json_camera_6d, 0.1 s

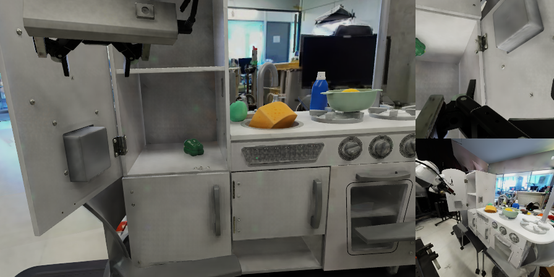R -170 -103 429, -29 50 82, -92 7 -37, 81. Camera 231, -4 -97 -24
{"arm": {"position": [-0.170, -0.103, 0.429], "rotation": [0.247, 0.862, -0.443, -0.925, 0.073, -0.373], "gripper": 0.081}}

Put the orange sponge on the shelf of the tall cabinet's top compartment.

{"arm": {"position": [-0.124, -0.105, 0.435], "rotation": [0.121, 0.845, -0.521, -0.950, -0.054, -0.308], "gripper": 0.081}}
